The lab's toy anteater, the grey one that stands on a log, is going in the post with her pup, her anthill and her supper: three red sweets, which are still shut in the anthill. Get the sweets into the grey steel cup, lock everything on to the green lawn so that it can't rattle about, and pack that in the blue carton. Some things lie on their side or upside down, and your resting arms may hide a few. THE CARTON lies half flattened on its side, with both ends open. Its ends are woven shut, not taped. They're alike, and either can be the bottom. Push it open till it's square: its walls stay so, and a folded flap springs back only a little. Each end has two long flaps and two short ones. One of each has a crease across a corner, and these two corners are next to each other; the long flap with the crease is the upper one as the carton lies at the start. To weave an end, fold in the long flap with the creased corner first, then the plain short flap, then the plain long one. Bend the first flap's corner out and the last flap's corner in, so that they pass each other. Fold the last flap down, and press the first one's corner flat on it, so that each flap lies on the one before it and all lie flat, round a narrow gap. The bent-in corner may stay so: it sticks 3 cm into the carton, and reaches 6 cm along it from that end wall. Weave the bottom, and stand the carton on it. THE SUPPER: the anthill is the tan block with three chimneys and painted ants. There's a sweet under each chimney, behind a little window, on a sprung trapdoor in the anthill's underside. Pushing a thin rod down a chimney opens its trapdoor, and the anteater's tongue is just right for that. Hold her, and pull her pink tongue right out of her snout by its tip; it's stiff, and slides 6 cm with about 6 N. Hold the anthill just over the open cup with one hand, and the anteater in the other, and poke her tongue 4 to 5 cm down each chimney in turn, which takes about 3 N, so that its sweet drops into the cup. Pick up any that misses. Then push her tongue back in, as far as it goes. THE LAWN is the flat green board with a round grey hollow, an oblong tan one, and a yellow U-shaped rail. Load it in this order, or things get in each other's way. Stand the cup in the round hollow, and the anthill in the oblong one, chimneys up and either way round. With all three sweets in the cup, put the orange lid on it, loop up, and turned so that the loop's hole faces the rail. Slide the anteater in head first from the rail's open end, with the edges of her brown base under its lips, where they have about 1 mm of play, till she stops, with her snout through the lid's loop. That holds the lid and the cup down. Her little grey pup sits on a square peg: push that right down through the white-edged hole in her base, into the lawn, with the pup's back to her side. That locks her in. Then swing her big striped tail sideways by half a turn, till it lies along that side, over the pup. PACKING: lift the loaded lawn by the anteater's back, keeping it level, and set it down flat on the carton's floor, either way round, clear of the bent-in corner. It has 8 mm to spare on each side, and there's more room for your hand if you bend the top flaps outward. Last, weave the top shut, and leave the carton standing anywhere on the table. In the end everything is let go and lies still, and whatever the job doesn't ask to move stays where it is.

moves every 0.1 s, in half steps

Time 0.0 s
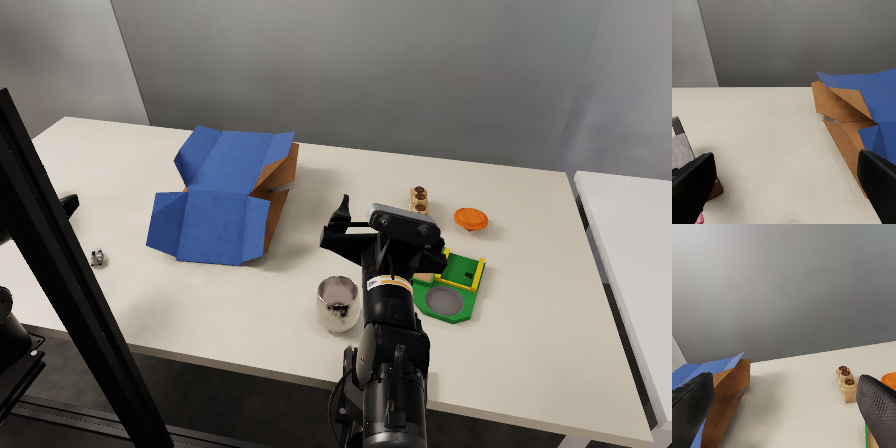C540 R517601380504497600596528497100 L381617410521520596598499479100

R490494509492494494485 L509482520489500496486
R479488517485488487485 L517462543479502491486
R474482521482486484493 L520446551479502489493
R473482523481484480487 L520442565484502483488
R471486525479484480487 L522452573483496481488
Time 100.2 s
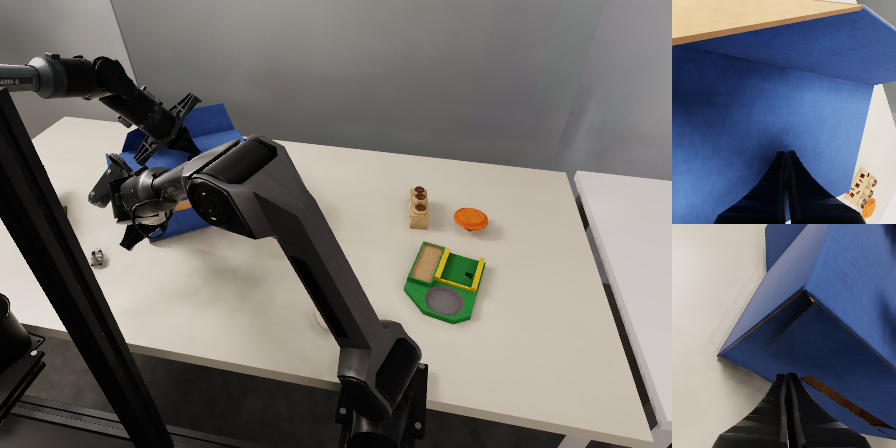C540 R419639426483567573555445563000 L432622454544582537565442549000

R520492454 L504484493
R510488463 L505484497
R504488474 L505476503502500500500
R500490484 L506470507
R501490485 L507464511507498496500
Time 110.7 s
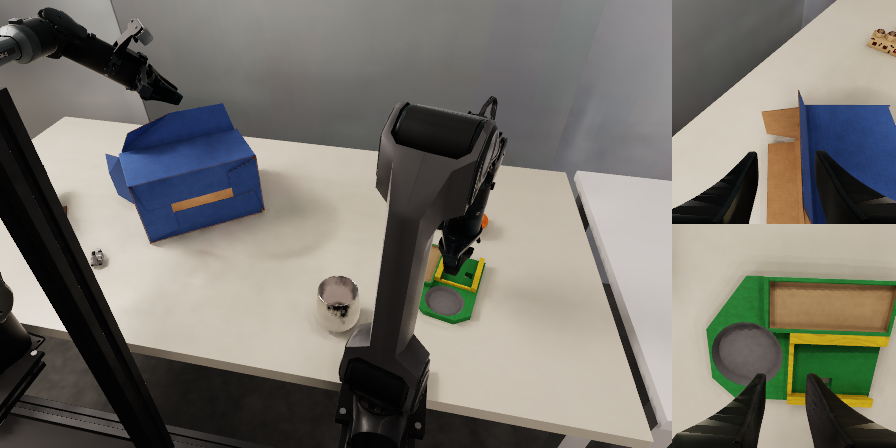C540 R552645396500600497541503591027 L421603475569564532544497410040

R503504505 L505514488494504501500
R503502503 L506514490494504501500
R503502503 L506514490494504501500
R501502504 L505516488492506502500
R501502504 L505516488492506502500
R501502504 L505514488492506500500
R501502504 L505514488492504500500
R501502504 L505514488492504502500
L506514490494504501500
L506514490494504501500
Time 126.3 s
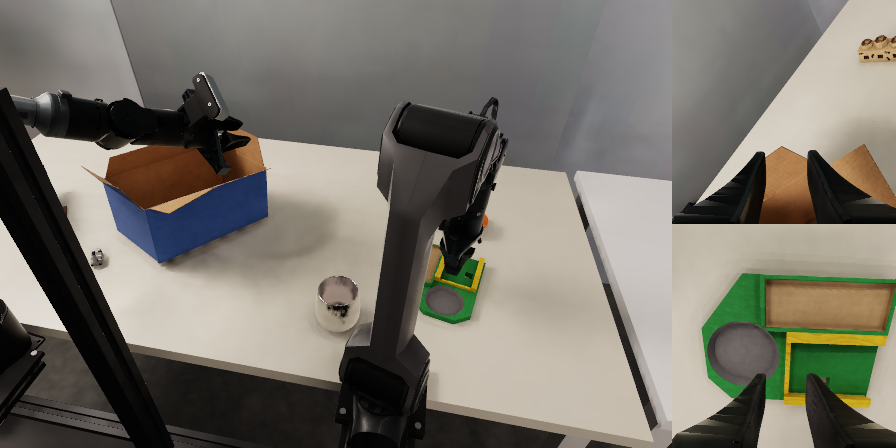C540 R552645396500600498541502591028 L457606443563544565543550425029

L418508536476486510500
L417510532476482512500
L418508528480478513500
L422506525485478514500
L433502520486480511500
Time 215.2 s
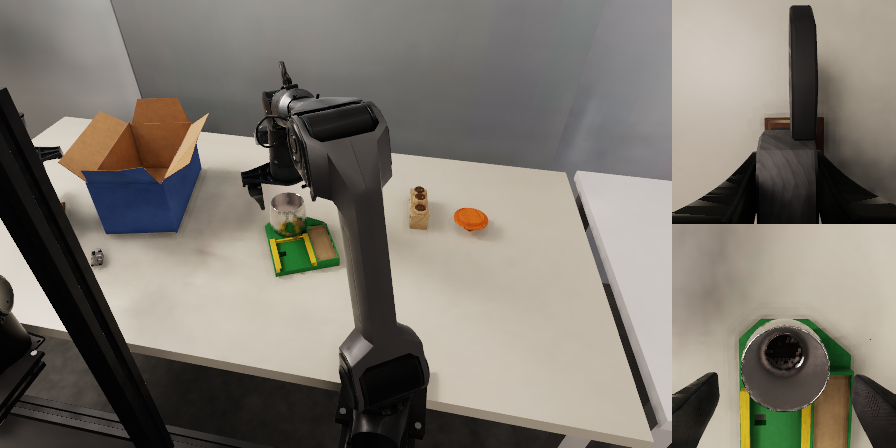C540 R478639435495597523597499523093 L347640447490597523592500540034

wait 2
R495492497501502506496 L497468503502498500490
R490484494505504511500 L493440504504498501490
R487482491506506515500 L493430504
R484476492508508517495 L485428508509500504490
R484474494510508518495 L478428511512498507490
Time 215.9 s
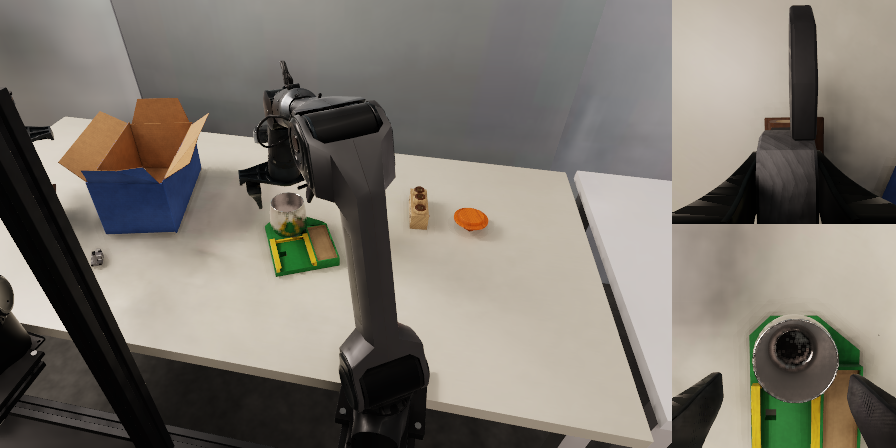C540 R476637433491597524598504521086 L345628448488596527591500540034

R485472495512508518500 L475428514514498509490
R482474492510508518494 L476424518519500510490
R479476491510508518494 L476420520522502513490
R475478490510508518500 L478416522522502515490
R480482494510506514500 L483442516515502511490
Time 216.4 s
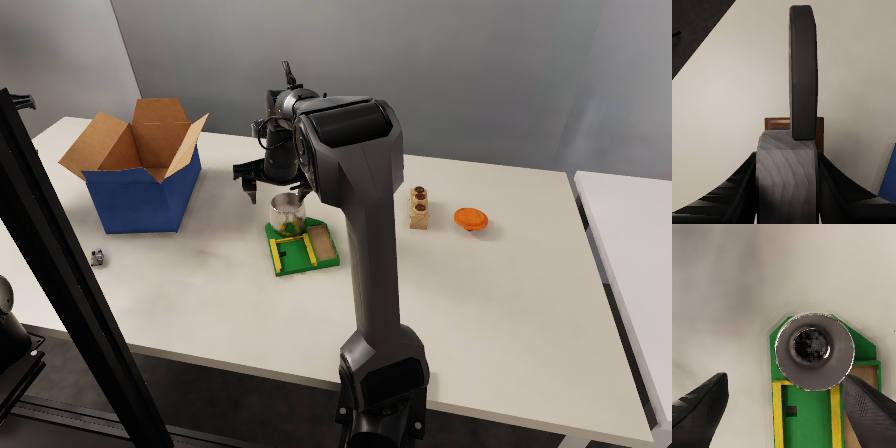C540 R473634431483594529598513518080 L340612453481590540591501541034

R480482493508506515495 L498444517517504510490
R477480491508506517495 L510438518519508512490
R472478486510506518500 L518422524524510515490
R479482491510504514500 L516438523519508512490
R477482491510504514494 L526442525519510512490
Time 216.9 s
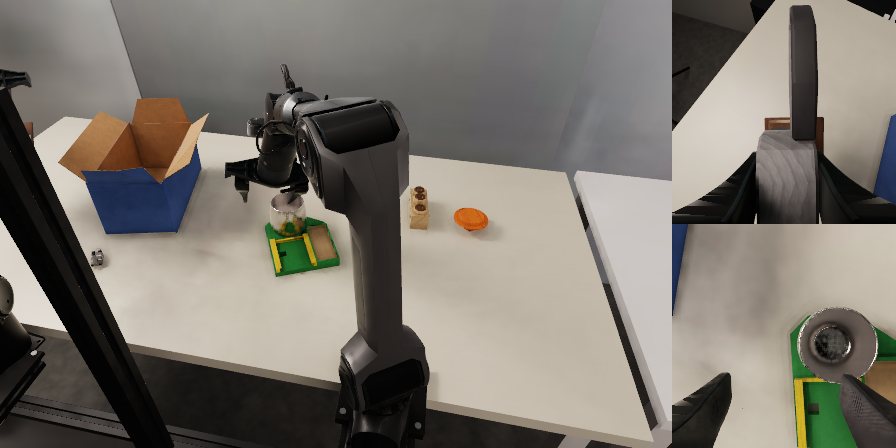C540 R469632428476591533597520516074 L342600455477583550593503536034

R477482489508504517495 L539440526521512509490
R472480486510504518500 L550430529525516510490
R477482491510504514500 L537444524520512507490
R477482489510504514494 L545448524520512507490
R476482487510504514494 L555450524522514505490
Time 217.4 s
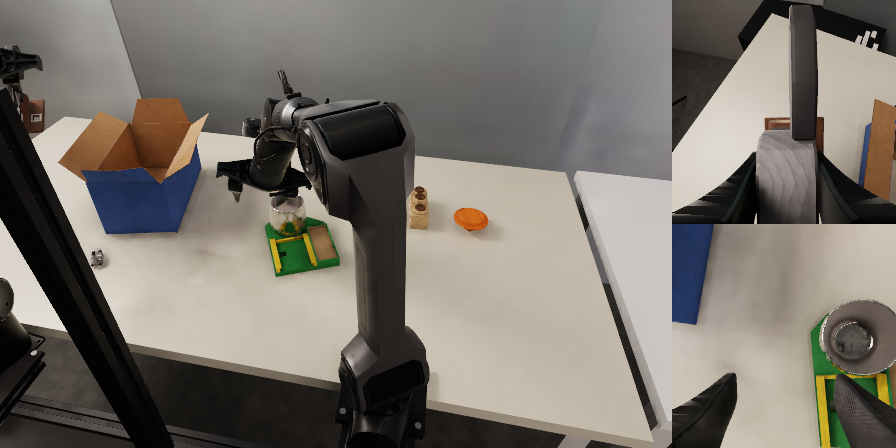C540 R465631425469588536595527514066 L351591458478577560596505528034

R472482484510504518500 L570442525524518507490
R479484491510504514500 L550452521519514504490
R479484489510504514495 L554456520519514504490
R476482485510504514495 L564458518519516504490
R471482482510504516500 L580452518521520503490
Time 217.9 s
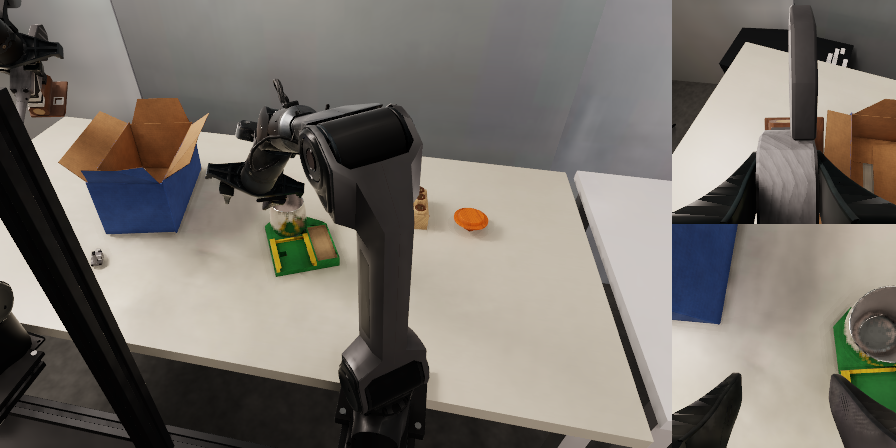C540 R460629422463584539593534513061 L362584460483571568598506518034

R479484489509504512500 L557460515519514502490
R481484488510504514494 L561464512518514500490
R480484484510506516494 L570466508518516498490
R477484481512506518500 L584464507518520498490
R483484488509504512500 L563470507516516498490
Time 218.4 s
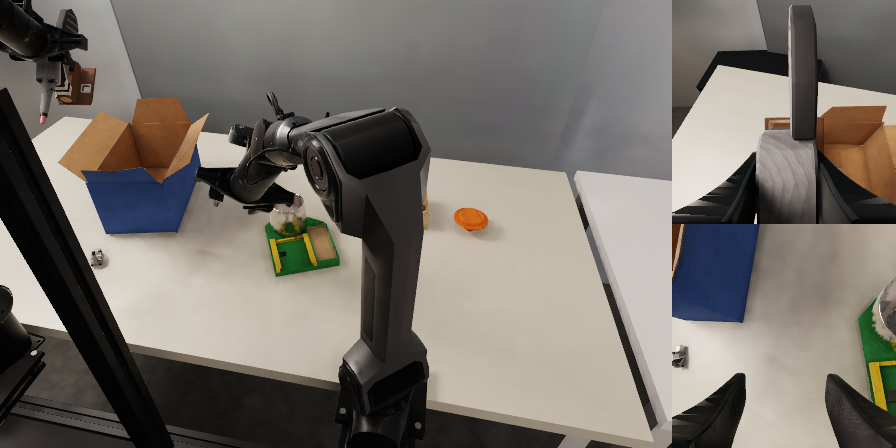C540 R455628417456579543590543513055 L377578461492565576600506506034

R483484490511504512494 L565474505516516498490
R482484486511506514494 L572474501516518498490
R479484480512508516500 L588474498516520496490
R487486487509506512500 L564482501512516497490
R489486486511506512494 L565486497511516495490
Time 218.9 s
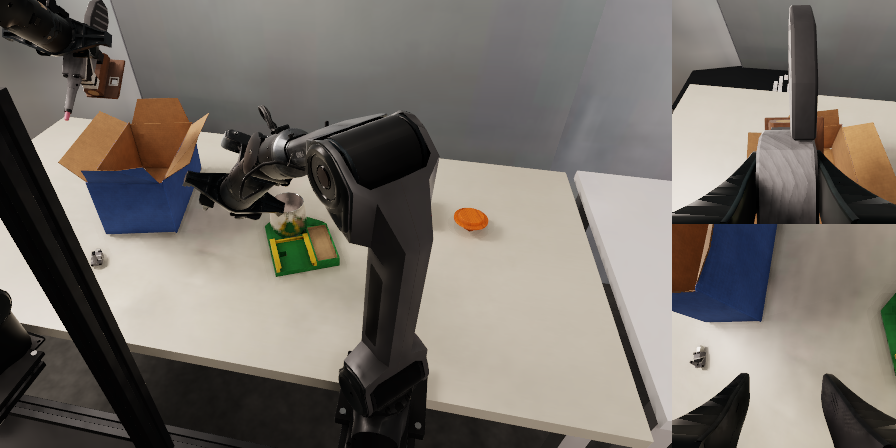C540 R451627413452574547587549512048 L391575460501561580600505495034

R488486484511508512494 L574486493511518495490
R485486481513510513495 L590486489511522495490
R491486488511508510500 L567490494509516496490
R493486487511510510492 L566494491509516496490
R492486485511512512493 L574498484509518496490
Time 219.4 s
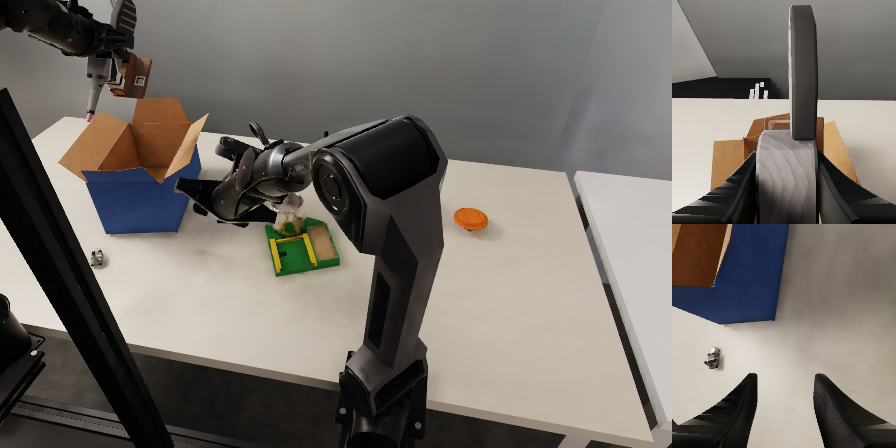C540 R448626409449568553584553511037 L404574457512558581599503483034

R491486480511512514500 L589498479509522496490
R495488487511508510500 L567496486507516496490
R497486488512510507500 L564498485507516494490
R499486486512512507500 L573504478505518495490
R500486482514514509500 L586510473505520495490
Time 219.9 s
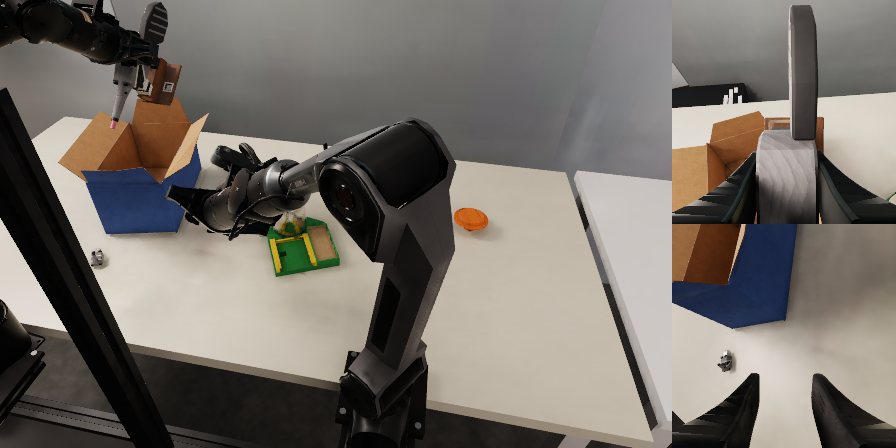C540 R446626406448563558581557511036 L417575452521556580596502473034

R504488489512512505500 L566506482505516495490
R505488488511514504495 L565512480503514495490
R507488486513514503495 L573520477501516498490
R508488482513516503500 L585528469501520498490
R510490489511512504500 L565524480501514498490
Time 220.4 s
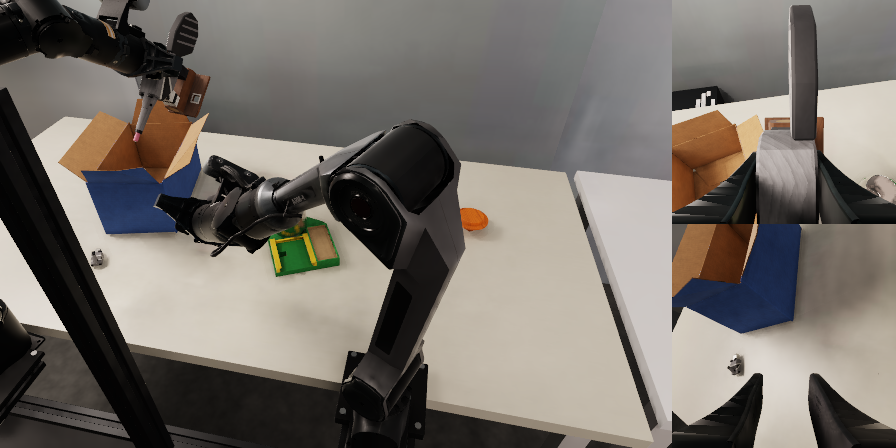C540 R443625400450557566579560508032 L431578445531556577593501462034

R510488489511512502500 L563530479500514498490
R506486484511514502500 L566536474498514499490
R506484480513516501500 L577546467496516499490
R509488487510514500500 L558536478498512499490
R509486487510514500500 L553544479496510499490
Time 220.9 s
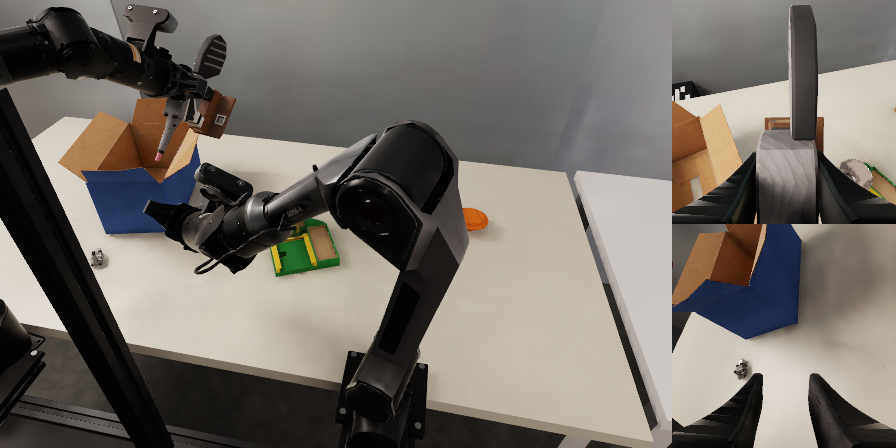C540 R442623397454552572579561506032 L441584439536558573590499455034

R508484484512514499500 L553556479494510501490
R507484480512516499500 L559570473492510502490
R509488487510514498500 L547554483494508501490
R512494499508510498500 L535560492493504504490
R510498508505506497500 L526570498491500506490
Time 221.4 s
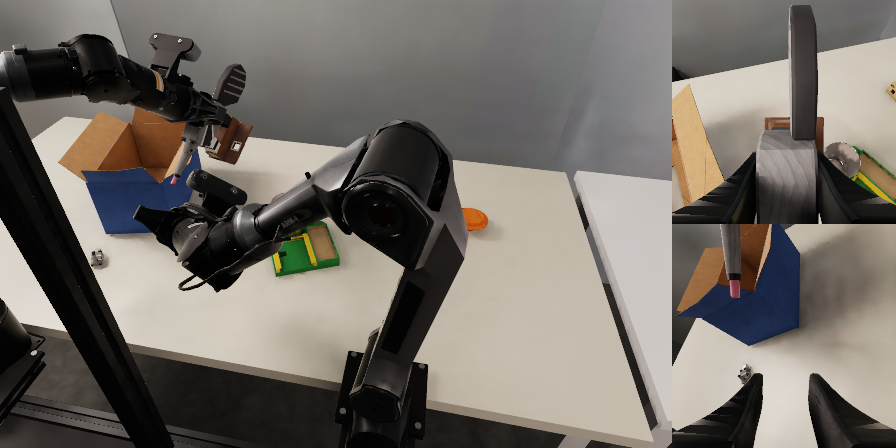C540 R441621393458548577579561505031 L448595436537564568588499453034

R507500511 L524586498489498507490
R503504514 L512594505488494509490
R502504516 L503586512488490509490
R502502518 L497574515489490507490
R502500516 L495562514493492506490
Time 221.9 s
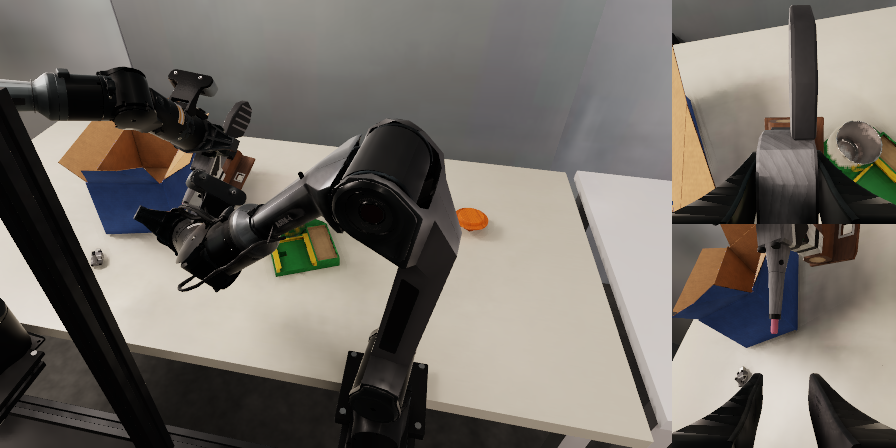C540 R441622394459548577580560505031 L448611436528572564591501459034

R503500514 L496546511495494503490
R498506519 L502528508
R495510524 L505514505
R493512524 L507510502
R496506517 L507510502
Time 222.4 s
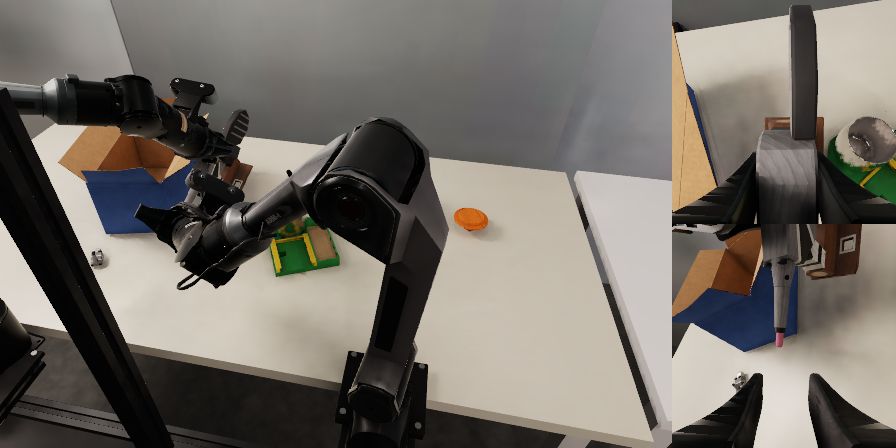C540 R440623397459548578580560505031 L447614437525573563592502462034

R498504517 L507510502
R498506517 L507510502
R498508519 L508510500
R496508519 L506510501
R496506517 L506508501
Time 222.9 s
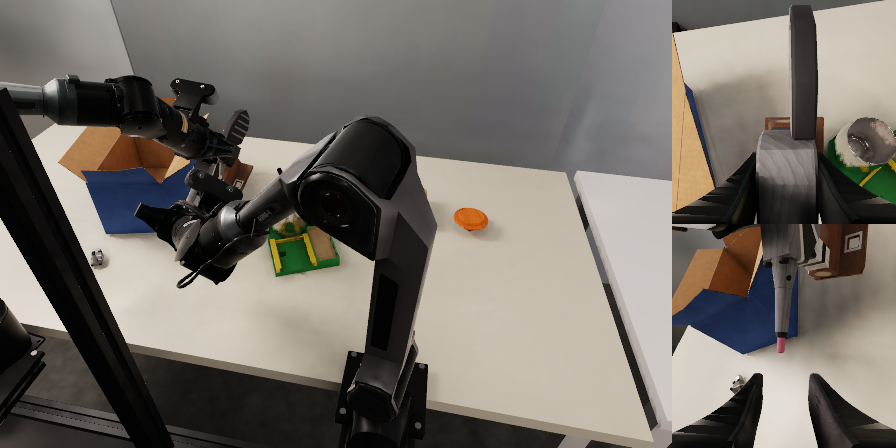C540 R439625400459548578580560505031 L447615438525573563592502461034

R499504513 L504508501
R502502508 L504506501
R504500507 L504508501
R504500507 L504508501
R504500507 L504508501
R503500505 L504506501
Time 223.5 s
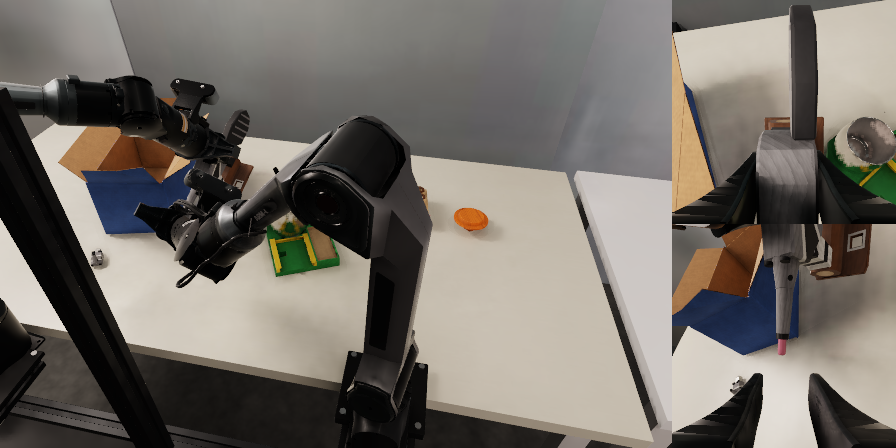C540 R438625401459548578580560505031 L447615438525573563592501461034

R505500505 L504506501
R505500505 L504506501
R503500505 L502506501
R503500505 L504504499
R505500505 L502504500
R505500505 L502504500
R505500505 L502504500
R505500505 L502504501
R503500505 L502504501
R503500505
R503500503
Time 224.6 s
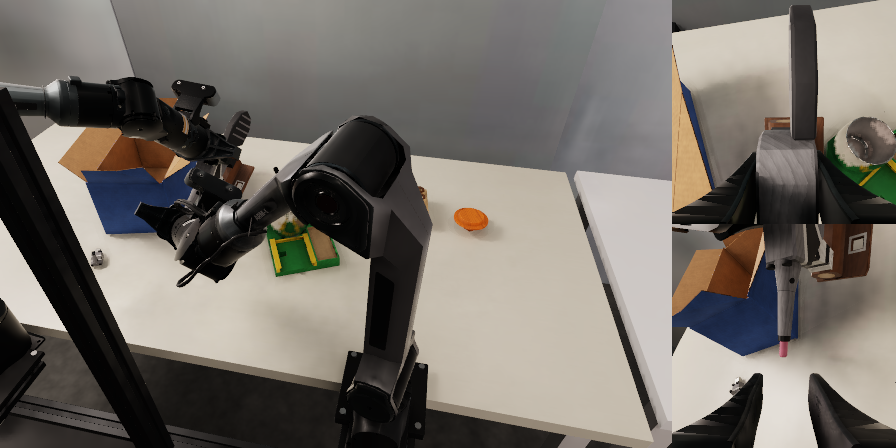C540 R438625401460548578580560505031 L447615438526573563592502461034

hold
hold
hold
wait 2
R494506516499500502500
R486512528499500504500
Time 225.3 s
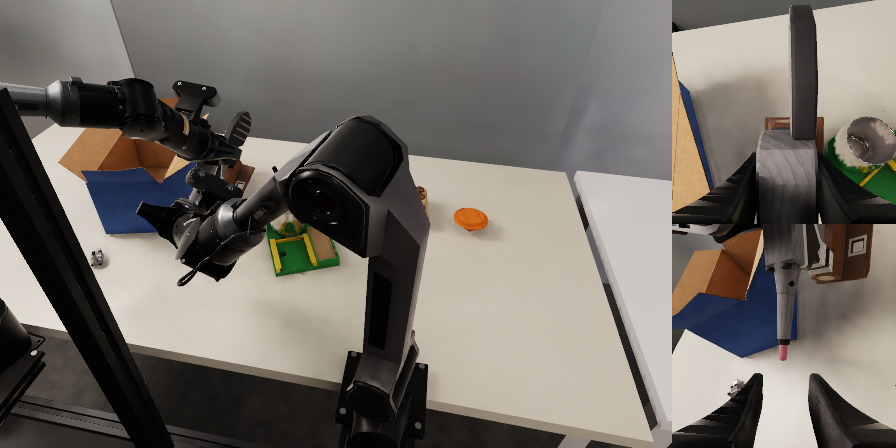C540 R438626403460548578580560504031 L447616438526573563592502461034

R484512528
R483510523499498504500
R484508520499498504500
R486506518
R489506515
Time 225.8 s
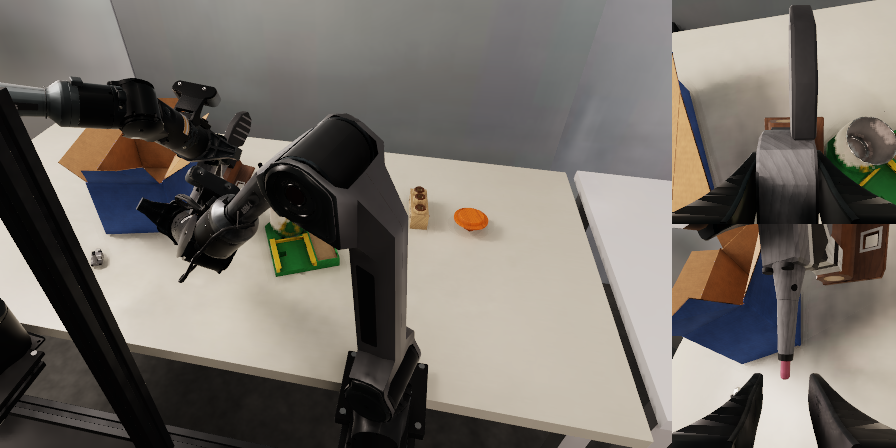C540 R436628408458547578578562504031 L447616438526573563592502461034

R492504510
R492504510
R492504510
R491506513
R494504508
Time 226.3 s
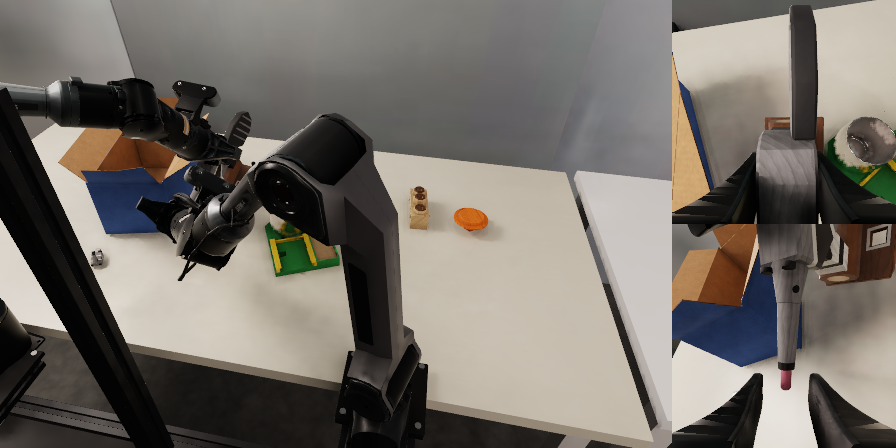C540 R434630410458547578578562504031 L447616438526573563592502461034

R495502505
hold
hold
hold
R498498500499500502494
R500498500499500502494
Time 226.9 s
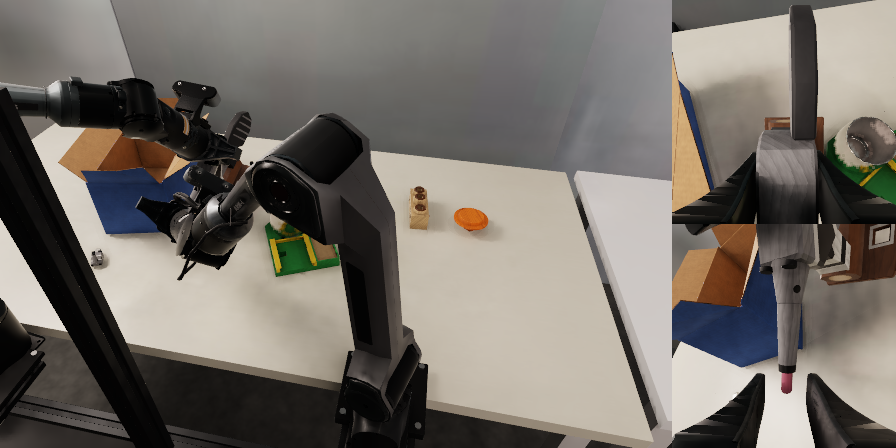C540 R434630410458548577578563504027 L447616438526573563592502461034

R500498500500500502488
R500498498500500500488
R500498498500500500489
R500498500500500500491
R500498500500500500493
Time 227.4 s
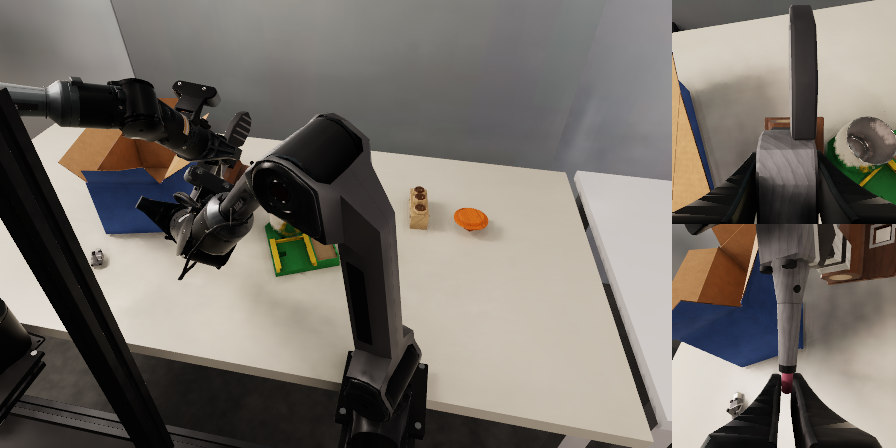C540 R434630410458548577578563504007 L447616438526573563592502461034

R500498498500500500495
R500498500500500500495
R500498500500500500495
R500498500500500500504
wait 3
R496504491 L504494507
R491508481 L508488517
R490512474 L512484524
R486518468 L509478531
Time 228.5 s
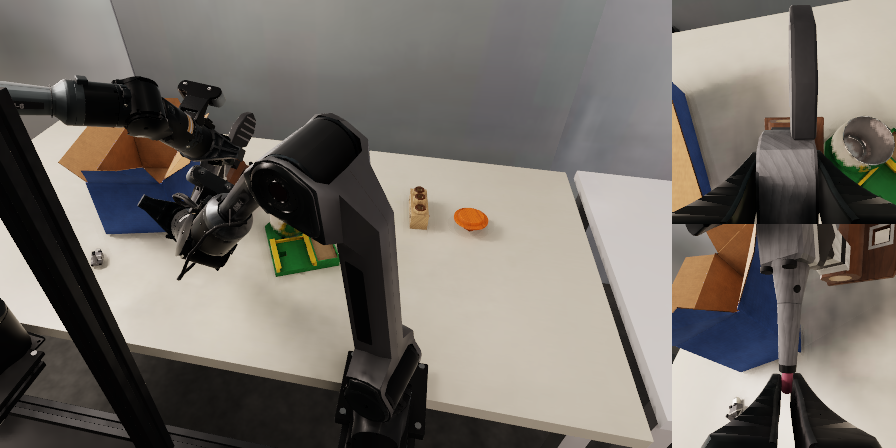C540 R435630411460547579577564501007 L449616438526574562591503459034

R480522458 L507474537
R473528449499492496500 L508468541503496497490
R472532445497492497500 L510466543505498495490
R472530445497492497500 L512464542505498495490
R474532444497490497500 L515462544507498494490
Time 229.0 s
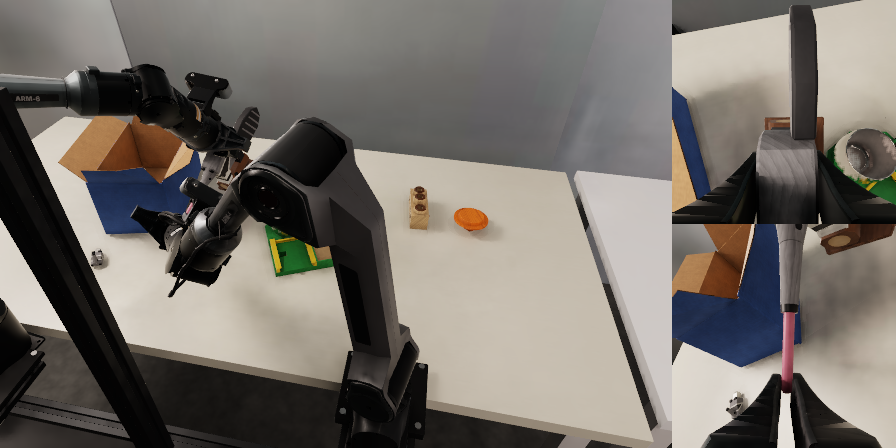C540 R433632407461545580577564501007 L451615443524576561592503460034

R474532444497490497500 L515460544507500494490
R479526454497490497500 L511464536507500494490
R481520461497490495500 L507468527507500494490
R483522463495488495500 L506466523508500492490
R481522463494488493500 L506466523510500491490
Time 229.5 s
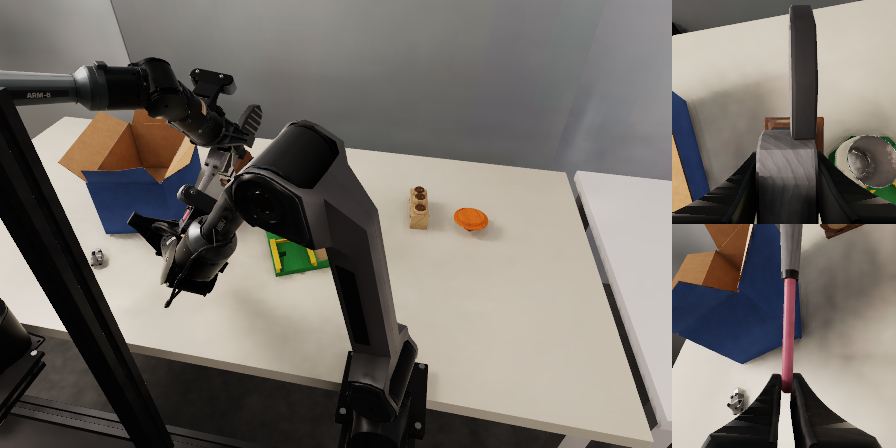C540 R432633405462544581576565500007 L452614445523577560592503461034

R481522463494488493500 L506464523510500491490
R481522463496488493500 L506464523510500491490
R481522463495486495500 L506464523511502493490
R481522463495486495500 L506464523511502493490
R485516473495486495500 L501470514511500493490
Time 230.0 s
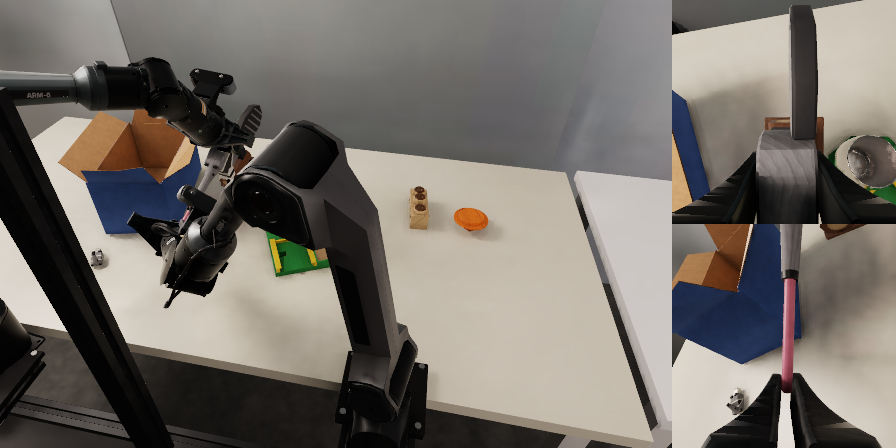C540 R432633405462544581576565500006 L451615445523577560592503461034

R490510484495488495500 L499476506510500491490
R494506491495488495500 L495480497510502491490
R498498500495490495500 L495486489509504494490
R498496499497492497522 L502484491509504494490
R498492499500494500522 L503482495507504496490
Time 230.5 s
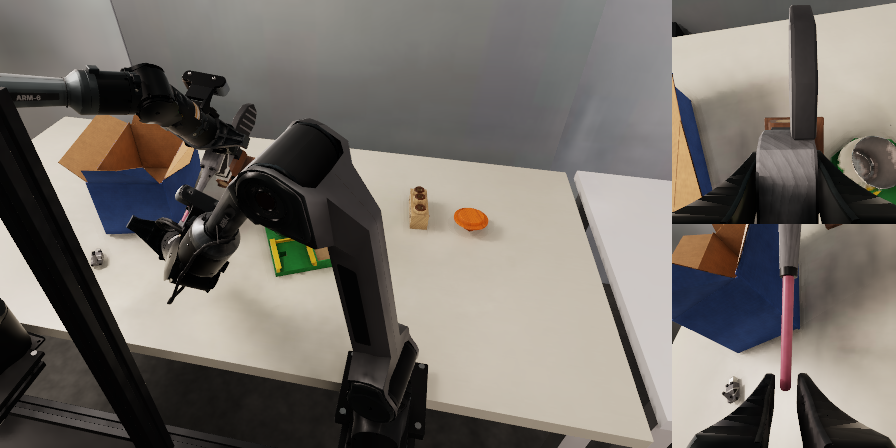C540 R431635404459548578578562502015 L449615444524575562593502462034

R498490500500496502513 L503484495505504497490
R500490500 L505486495
R500492500 L505486495
R500492498 L505486495
R500492498 L503486495
R502492500 L503486495
R502492500 L503486495
R507484486 L503486495
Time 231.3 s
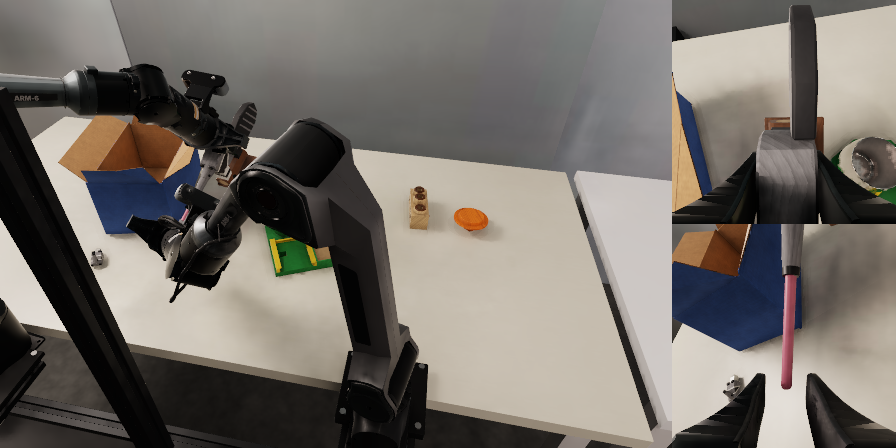C540 R431634404458548577578562504028 L449614445525574563592502461034

R513478476 L505488495
R517478469 L505490495
R517484469 L503494497
R516488473 L502496500
R514490480 L502496500
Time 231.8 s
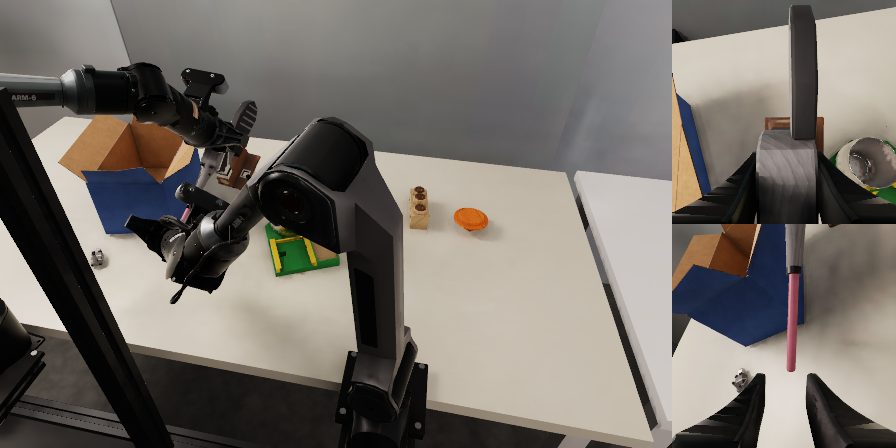C540 R433631400457548576578563504028 L450613444525573563592502461034

R514488482 L502496500
R514488482 L502496500
R514488482 L502496500
R513490487 L500496500
R513492493
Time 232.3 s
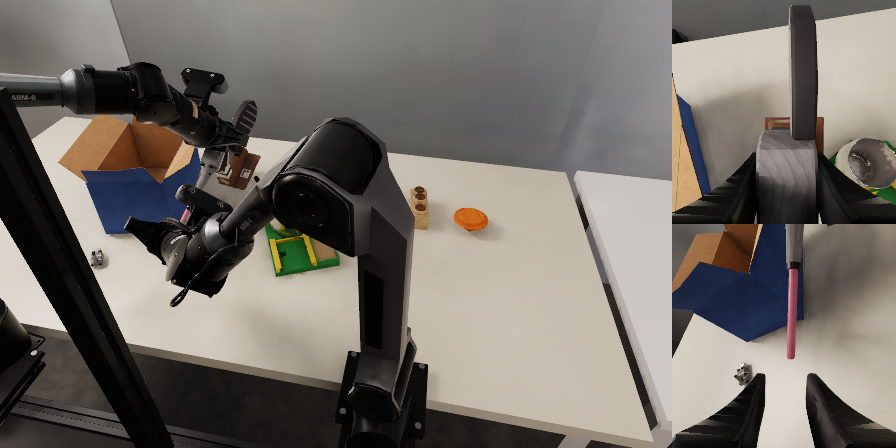C540 R434630397457549576578563504028 L450613444526573563592502461034

R512492497
R510494498
R508494498
R508496498
R508496498
R508494498
R508496498
R508496498
R508494498
R508496498
R508496498
R508494498
R536500506505504495505
R565506515505506488505
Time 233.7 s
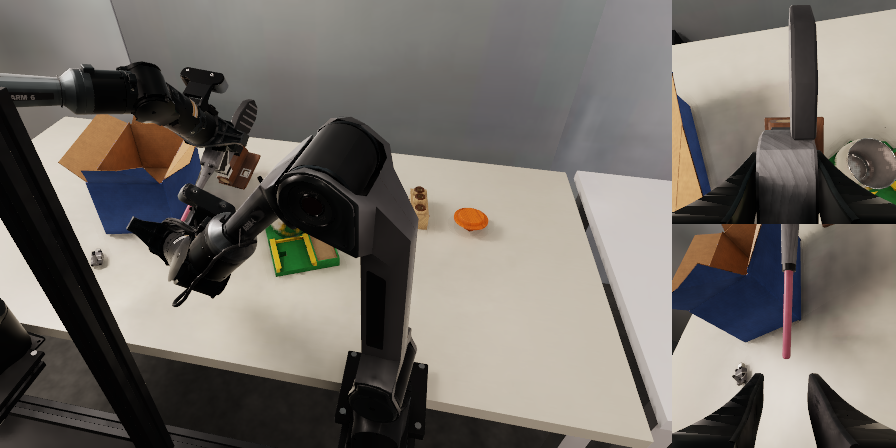C540 R435630397457549576578563504030 L450613444526573563592501461034

R588508522506506484500
R568504519505504488500
R565506515505502488506
R572510516503502487506
R585514519503502485500
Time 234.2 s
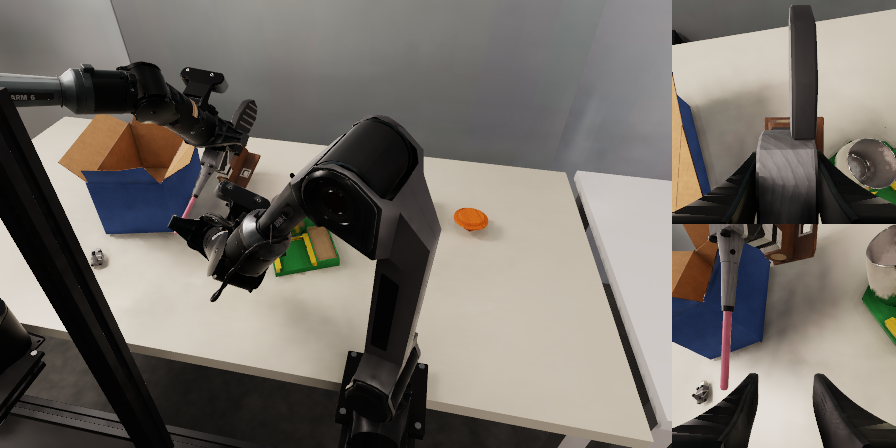C540 R452632402466550579584554501038 L450613444526573563592501461034

R565510513501502487500
R562510512501502487505
R569512514503502487505
R582514517503502485500
R562510510501500487500
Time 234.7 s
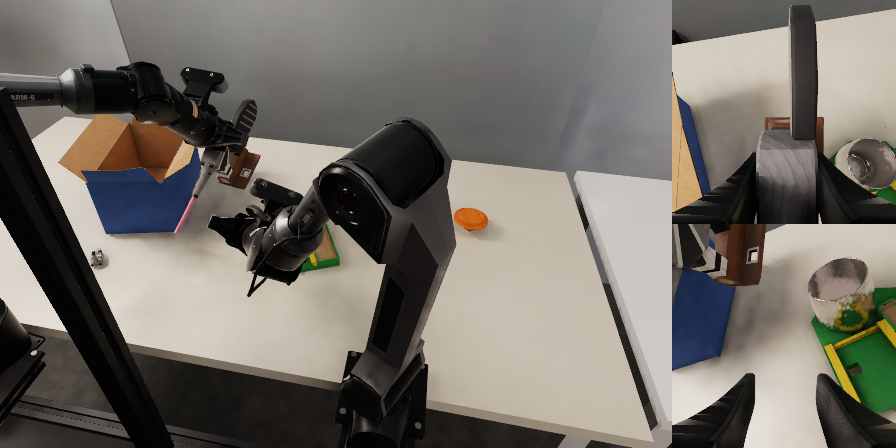C540 R467634406473553581589546500042 L450613444526573563592501461034

R562510510502500489505
R571512512503502487505
R582516515503504485500
R560510510502502489500
R560510510502500489506
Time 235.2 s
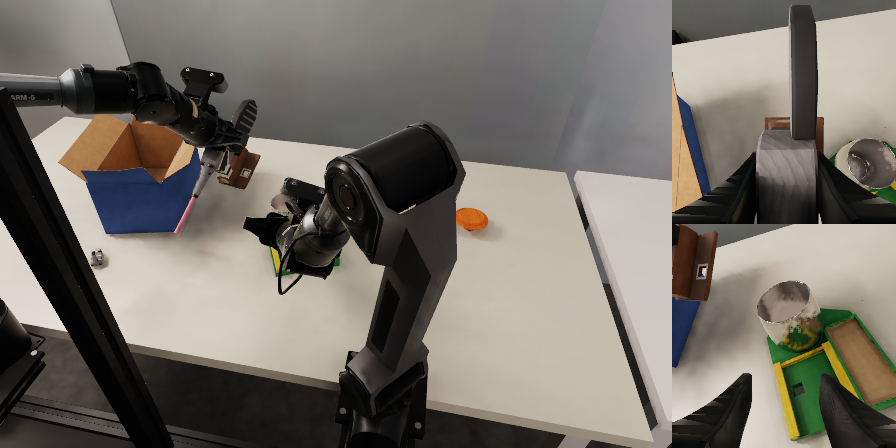C540 R481636410480554582593537498048 L450613444526573563592501461034

R569512512502502489506
R580514516501502487500
R558512509500502490500
R558516509500502490505
R566522511499502486505
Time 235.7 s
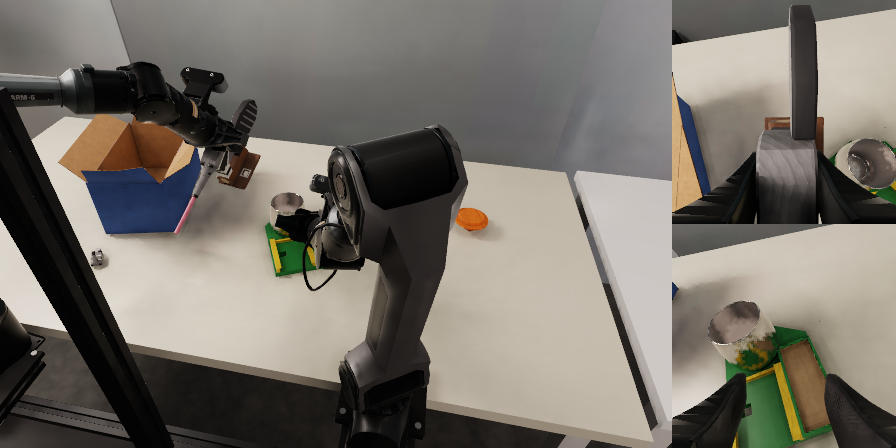C540 R495638415486554583595530496055 L450613444526573563592501461034

R579524514499502486500
R556516509502500489500
R554512512504500491500
R563514516504502489500
R576516519503504487500
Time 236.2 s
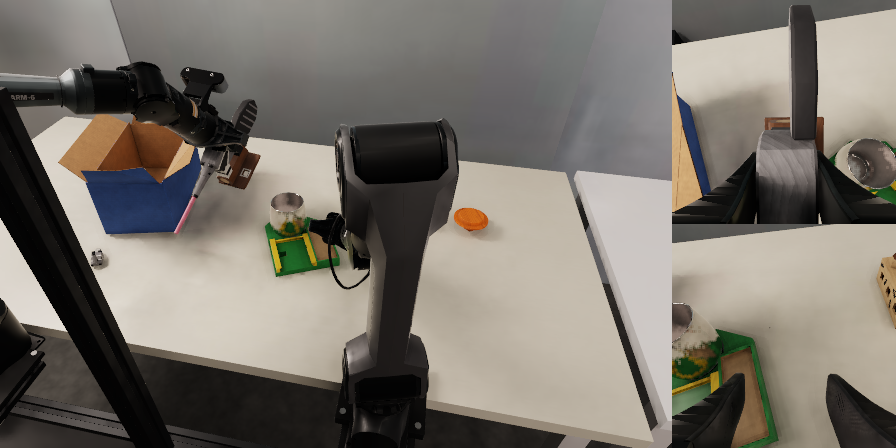C540 R510642418494556583598520494056 L450613444526573563592501461034

R553508516504502491500
R554504520506502490500
R563504524507502488500
R574506527507502486500
R553502522506500490500
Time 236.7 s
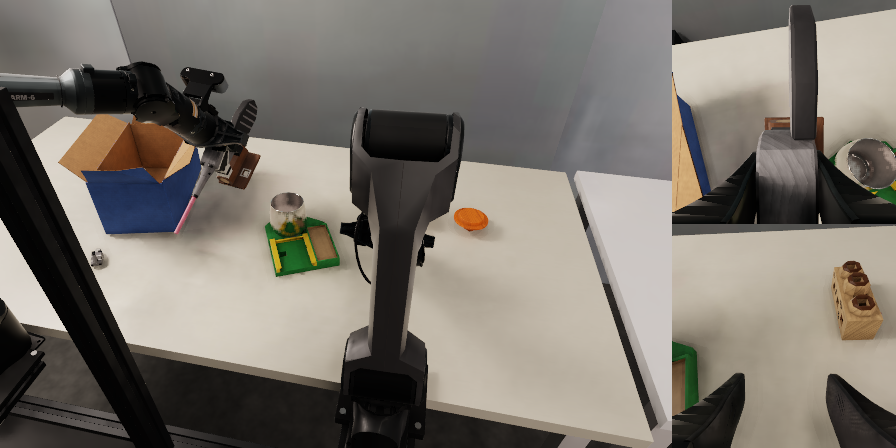C540 R525645421501556583599512490056 L450613444526573563592501461034

R553504522505500488500
R559506523505500488500
R563506522505500488500
R554502520506500490500
R530498515506498492500
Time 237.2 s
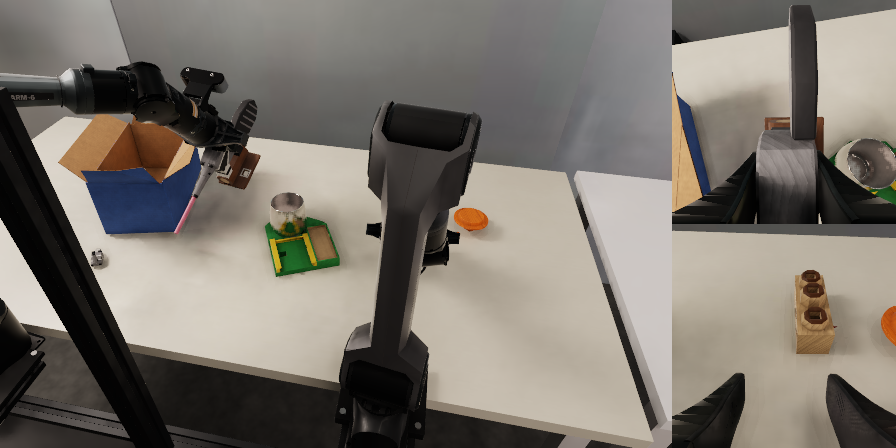C540 R537647425507555583599504489056 L450613444526573563592501461034

R519502518505498495500
R516504523505498497500
R516506523
R513504521506500499500
R510502518
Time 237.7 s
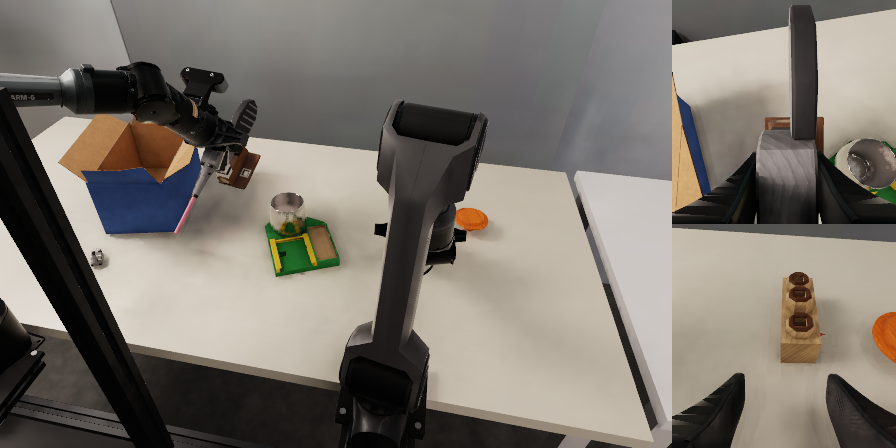C540 R541649428508554584599502490056 L450613444526573563592501461034

R509500519
R510500516506500499500
R510500516
R508500515
R505498511
